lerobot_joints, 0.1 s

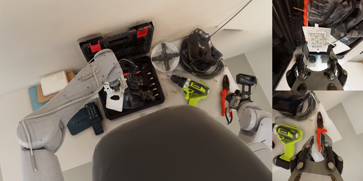R joints -118 -92 133 -133 -63 -2 65, 225 -467 97, 54 -24 -80, -48 -87 -6, 24. L joints 8 -84 8 -60 19 -26 -70, 453 24 72, 1 1 -100, -99 -12 -1, 61. Camera 170 12 1007, 23 -8 -97, -33 -94 0
{"right_j1.pos": -118.0, "right_j2.pos": -92.2, "right_j3.pos": 132.8, "right_j4.pos": -133.2, "right_j5.pos": -63.4, "right_j6.pos": -2.0, "right_j7.pos": 64.9, "right_grip.pos": 20, "left_j1.pos": 8.1, "left_j2.pos": -83.8, "left_j3.pos": 7.7, "left_j4.pos": -59.9, "left_j5.pos": 19.4, "left_j6.pos": -26.0, "left_j7.pos": -70.1, "left_grip.pos": 51}

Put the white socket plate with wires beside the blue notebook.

{"right_j1.pos": -118.0, "right_j2.pos": -92.2, "right_j3.pos": 132.8, "right_j4.pos": -133.2, "right_j5.pos": -63.4, "right_j6.pos": -2.0, "right_j7.pos": 64.9, "right_grip.pos": 21, "left_j1.pos": 8.4, "left_j2.pos": -84.5, "left_j3.pos": 8.3, "left_j4.pos": -58.0, "left_j5.pos": 19.0, "left_j6.pos": -26.9, "left_j7.pos": -69.6, "left_grip.pos": 50}
